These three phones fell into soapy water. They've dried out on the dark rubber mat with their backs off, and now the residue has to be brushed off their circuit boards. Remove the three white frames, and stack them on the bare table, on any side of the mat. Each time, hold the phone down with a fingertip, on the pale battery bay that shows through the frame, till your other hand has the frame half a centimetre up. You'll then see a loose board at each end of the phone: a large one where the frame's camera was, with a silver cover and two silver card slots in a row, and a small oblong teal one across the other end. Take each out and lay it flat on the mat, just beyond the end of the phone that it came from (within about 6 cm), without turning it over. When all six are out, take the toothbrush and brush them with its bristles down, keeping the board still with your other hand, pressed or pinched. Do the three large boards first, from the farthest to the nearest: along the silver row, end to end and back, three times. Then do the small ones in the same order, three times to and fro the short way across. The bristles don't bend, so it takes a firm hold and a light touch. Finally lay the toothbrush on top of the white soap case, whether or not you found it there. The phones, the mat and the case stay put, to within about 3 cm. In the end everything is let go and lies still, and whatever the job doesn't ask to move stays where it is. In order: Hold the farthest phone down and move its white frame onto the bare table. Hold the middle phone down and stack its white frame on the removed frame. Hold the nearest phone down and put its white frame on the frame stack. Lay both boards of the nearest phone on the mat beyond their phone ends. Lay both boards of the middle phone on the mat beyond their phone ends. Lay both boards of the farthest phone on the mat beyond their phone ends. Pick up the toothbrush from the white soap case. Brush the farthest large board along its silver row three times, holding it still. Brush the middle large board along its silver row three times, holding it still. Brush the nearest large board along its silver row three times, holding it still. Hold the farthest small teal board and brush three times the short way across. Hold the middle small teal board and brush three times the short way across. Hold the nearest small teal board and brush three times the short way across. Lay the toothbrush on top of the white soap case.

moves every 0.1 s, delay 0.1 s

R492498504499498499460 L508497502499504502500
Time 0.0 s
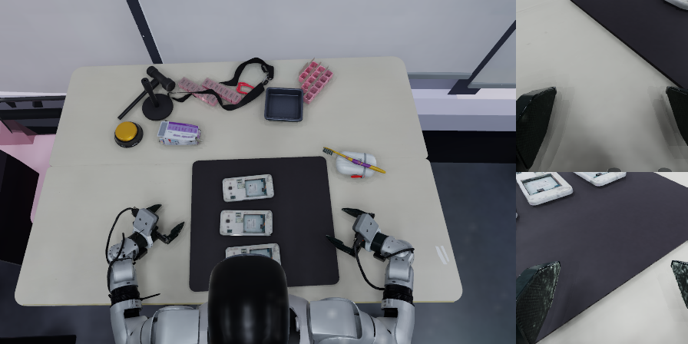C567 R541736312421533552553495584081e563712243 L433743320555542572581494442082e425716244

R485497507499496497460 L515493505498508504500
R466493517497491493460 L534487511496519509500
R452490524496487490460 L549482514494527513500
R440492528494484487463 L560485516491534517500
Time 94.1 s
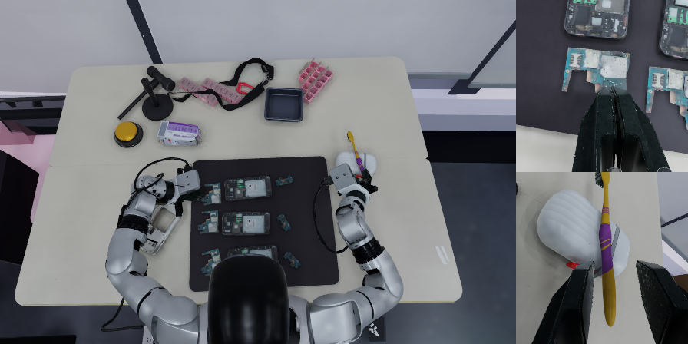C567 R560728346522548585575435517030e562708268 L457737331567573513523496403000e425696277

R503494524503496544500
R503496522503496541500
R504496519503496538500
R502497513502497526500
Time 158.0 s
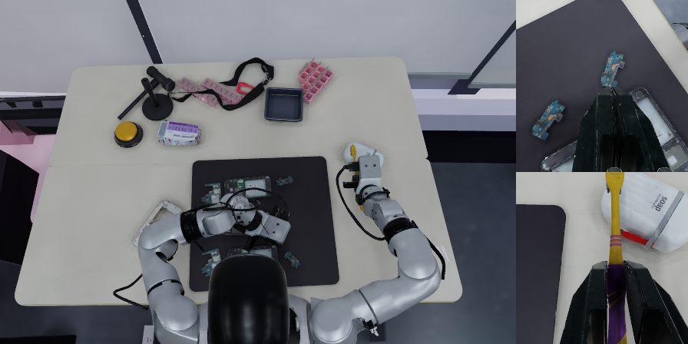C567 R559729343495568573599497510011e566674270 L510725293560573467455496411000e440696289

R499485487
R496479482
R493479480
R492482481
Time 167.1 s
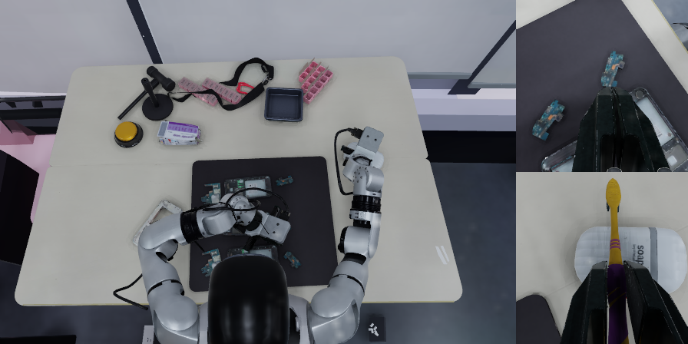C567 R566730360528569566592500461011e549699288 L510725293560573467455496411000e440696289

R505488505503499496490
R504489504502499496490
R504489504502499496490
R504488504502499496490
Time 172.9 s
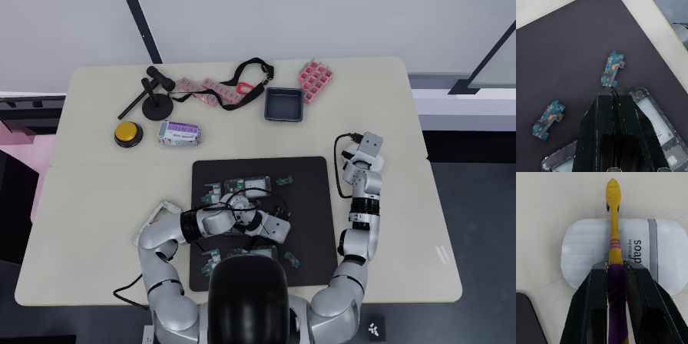C567 R567735358530571564591498459011e549702287 L510725293560573467455496411000e440696289

R490495492501497498490
R490494493501497498490
R490495494500497498490
R491495495500497498490
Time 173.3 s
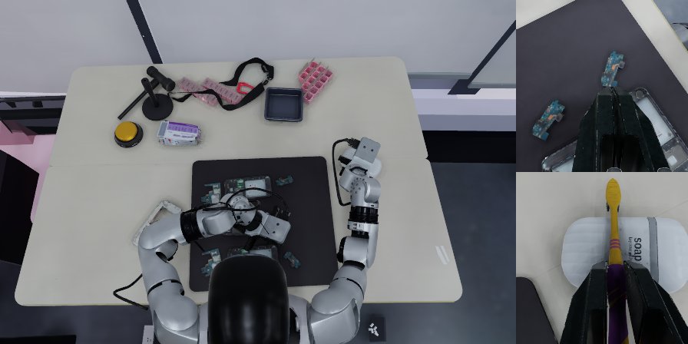C567 R565735355530570565591498459011e549706284 L510725293560573467455496411000e440696289

R494496497500497498490
R495496499500497498490
R497496500500498498490
R498496501500498497490
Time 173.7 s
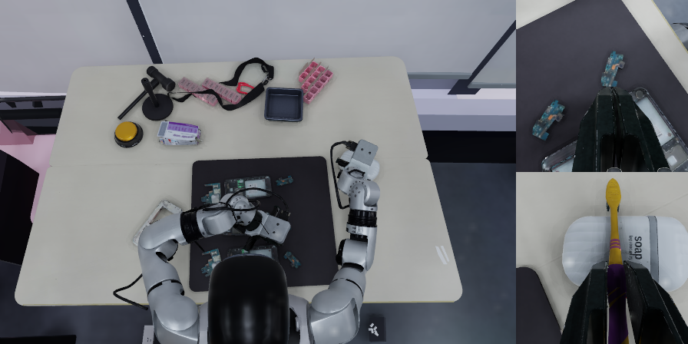C567 R563735353530571564591498459011e549708283 L510725293560573467455496411000e440696289

R498496501500497497490
R498496501500497497490
R498496501500497497490
R498496502500498498490
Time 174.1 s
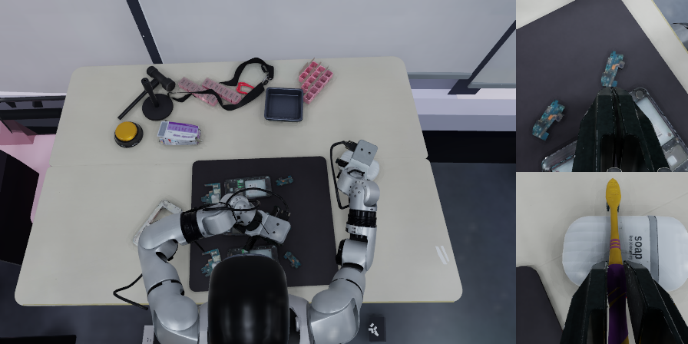C567 R563735353530571564591498459011e548708283 L510725293560573467455496411000e440696289

R498496502501498498490
R499497502500498498490
R499496502501497497490
R499496501500497497490
R499496501500497497490
R499496501500498497490
R499496501500498497490
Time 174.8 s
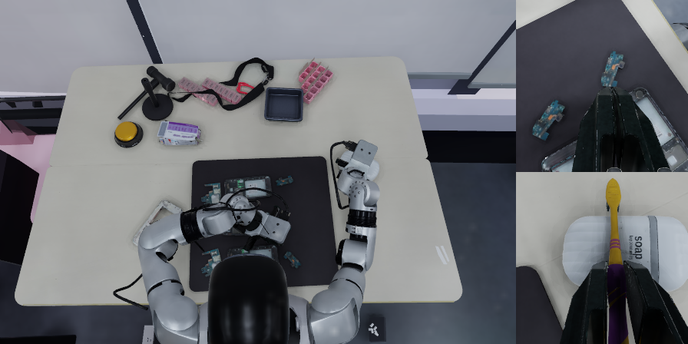C567 R563735353530571564591499459011e548708283 L510725293560573467455496411000e440696289

R499496501500496497490
R498497501500493497490
R499497500500489497490
R499497499500485497490
R497498499500482497490
R497498499500481497490
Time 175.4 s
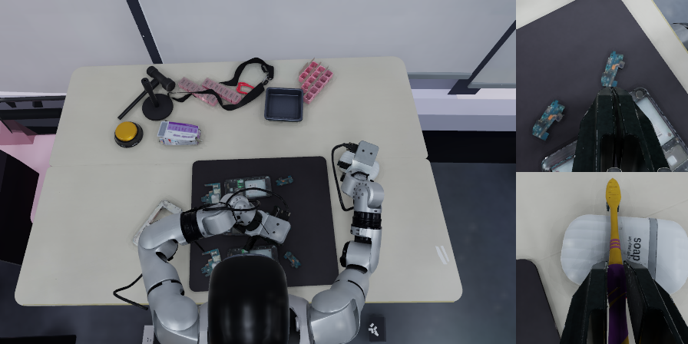C567 R563735353523570567595499469011e552707281 L510725293560573467455496411000e440696289

R497498499500480497490
R496498499499480497490
R498498499500483497490
R498498499500485497490
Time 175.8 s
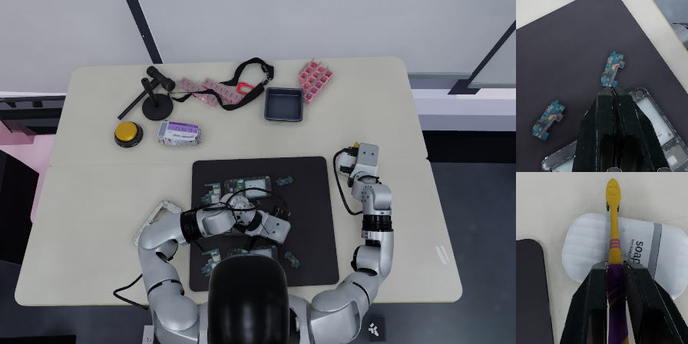C567 R562735353508570571599499489011e557704279 L510725293560573467455496411000e440696289

R500498499500490497490
R501498499500493497490
R500498500500496498490
R501498500500498497490
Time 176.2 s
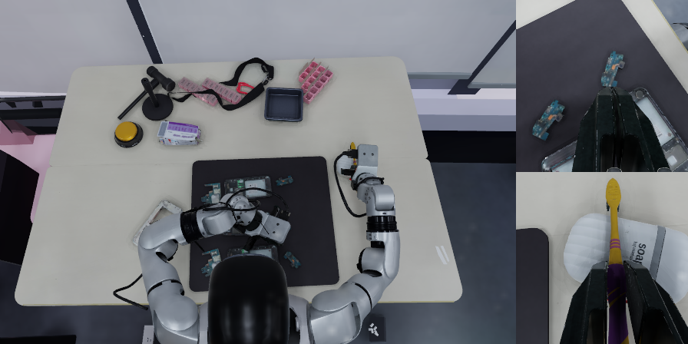C567 R561735353501570571600500499011e559702278 L510725293560573467455496411000e440696289

R502498500500499497490
R502498500499499497490
R501498500500498497490
R501498500500499497490
R502497500500499497490
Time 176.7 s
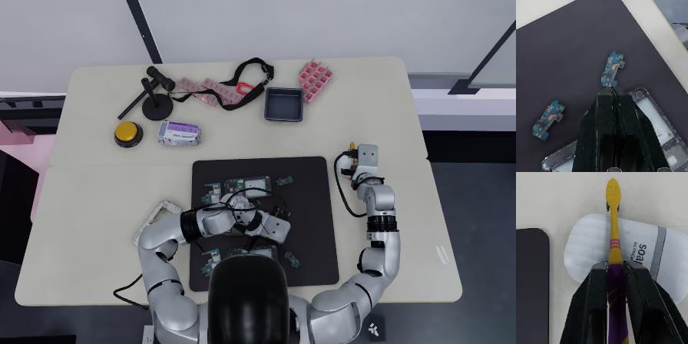C567 R561735353501570572600500499011e559702278 L510725293560573467455496411000e440696289

R501498499499499497490
R501498499499498498490
R501498499499498498490
R502498499499498497490
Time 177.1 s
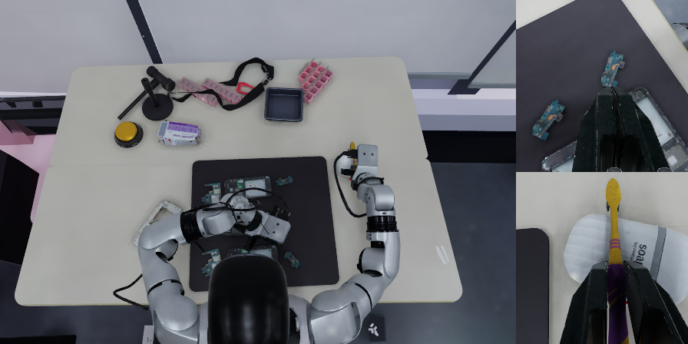C567 R561735353501570572600500499011e559702278 L510725293560573467455496411000e440696289

R502498499500499497490
R502498499500499497490
R502495500500499497490 L499497500
R501493500 L498494500
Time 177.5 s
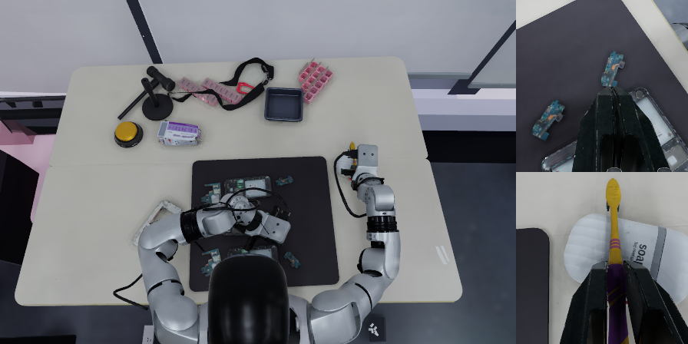C567 R561735353501570572600499500011e559702278 L510725293560573467455496411000e440695289

R502488501500498497490 L494488500500499500540
R502483503501498497490 L491483500500499500540
R505483506507496497490 L483483504500494499540
R506485509512494498490 L477486507499490498530
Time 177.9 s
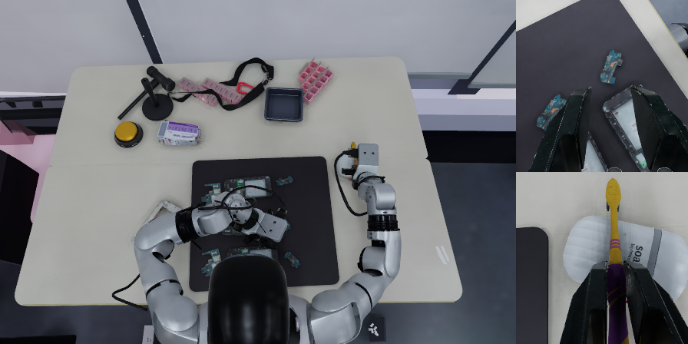C567 R561734352501571571600498500011e560702277 L507721294560573469457497410036e437693288

R508489512518492497490 L470491510499484498517
R508492513520491496490 L466494513499481497506
R506495511516493496490 L464495515499479497500
R504497509511495496490 L465495515499480496500
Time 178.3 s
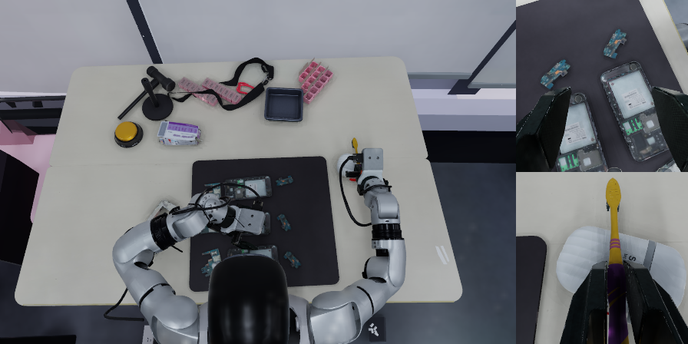C567 R563734354495558581600500507011e562704273 L495719298567572481475497403059e427692282

R502500506506497497490 L468494514499481497500
R501504504503497497490 L471494513500483497500
R501501503502498497490 L482495509500489497500
R501500502501498496490 L490497505500494498500
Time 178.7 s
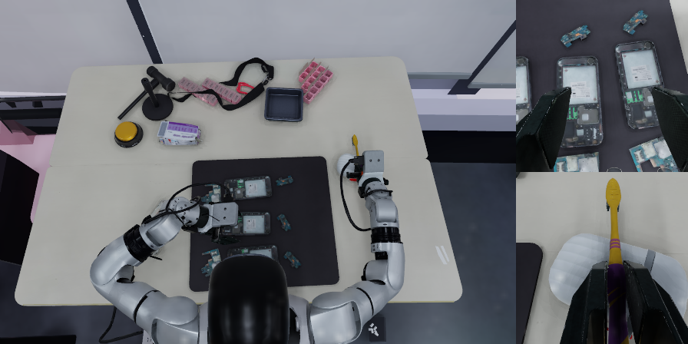C567 R563735356493552585600499509011e561705272 L483717303571570496498496400059e419691273

R500500500500498497519 L497498502500497498500
R500500500500498497519 L497501502
R501499499499499497515 L498501500
R502500499499499497500 L498501500
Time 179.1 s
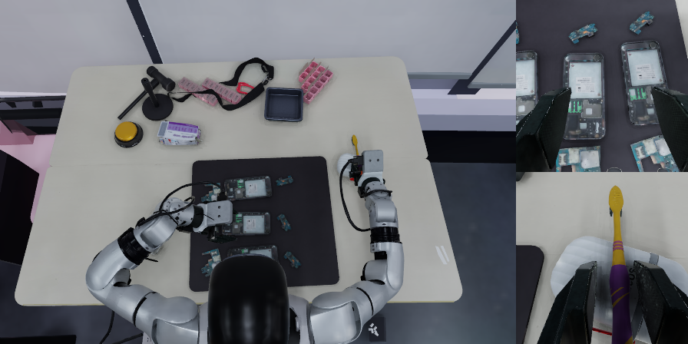C567 R563735356492551586600499510028e561705272 L482716304573569499501497400059e418690271

R502500499499499497500 L498501500
R502499499499499497500 L499502500
R502499499499499497500 L498502500
R502500498499499497500 L498502500
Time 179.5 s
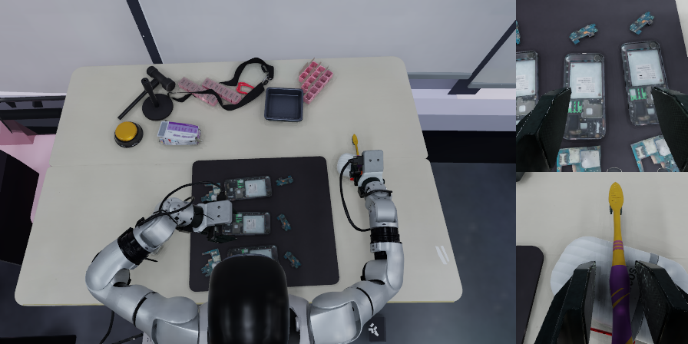C567 R563735356492551586600499510029e561705272 L481716304573569499501497400059e418690270

R502499499499499497500 L498502500
R502499499499499497500 L498502500
R502499499499499497500 L498502500
R502497498499499497500
R502494497499499497500
R500484494
R500473492
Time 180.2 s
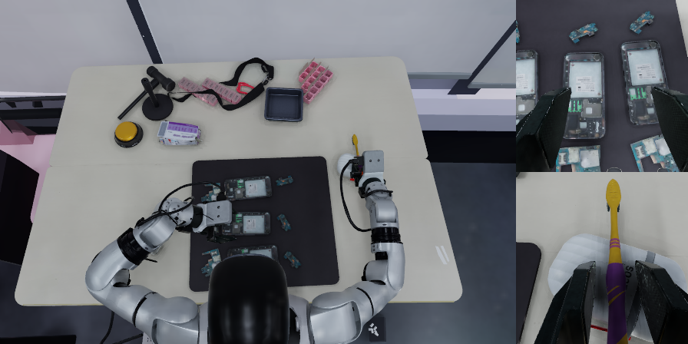C567 R563735355493552585599497510029e562705271 L481717304573569499501497400059e418690270

R498460487
R498453484
R497452480
R496455479
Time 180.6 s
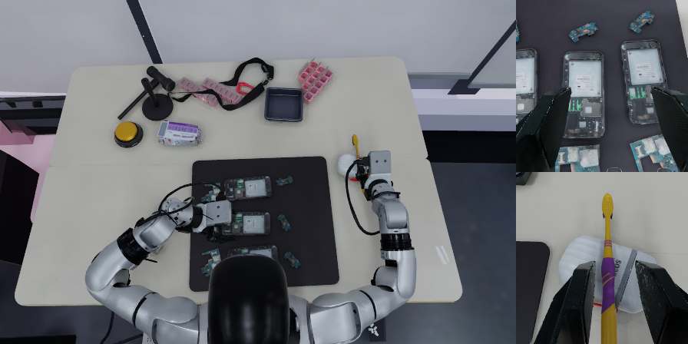C567 R565724350494553584600496509029e566702267 L481717304573569499502496400059e418690270

R497466484
R497477491
R498486497
R500491499
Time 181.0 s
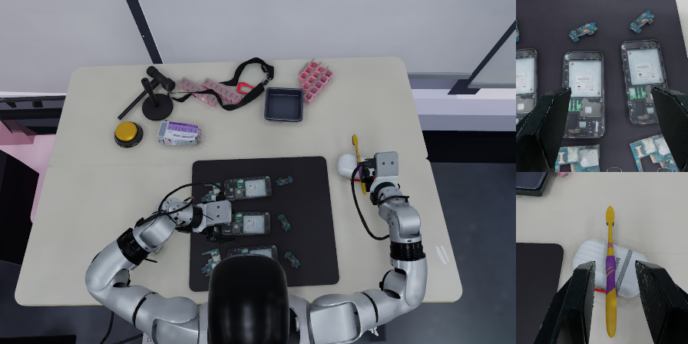C567 R564715345493553585599497510029e569699264 L481717304573569499502496400059e418690270

R500494500
R501494500
R500495500
R500495500
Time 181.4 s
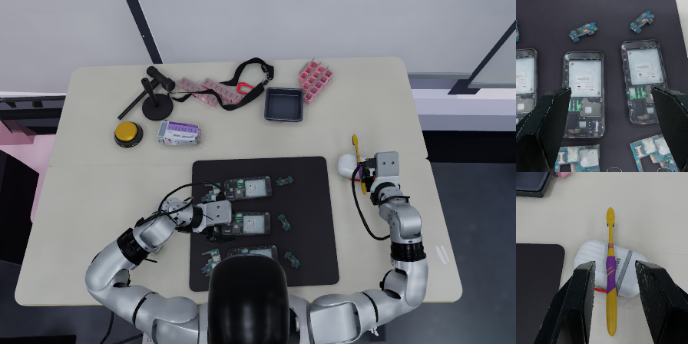C567 R564714344493553585599497510029e569698264 L481717304573569499502496400059e418690270

R500495500
R500495501
R500495501
R500495501
